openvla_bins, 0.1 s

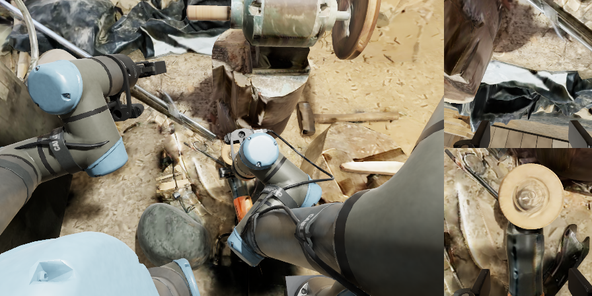R 56 78 841, -6 22 97, 98 -18 10, 78. L -191 -202 679, 19 -35 92, -98 4 22, 78. Camera 942, 1 -44 -90

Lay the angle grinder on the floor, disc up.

done
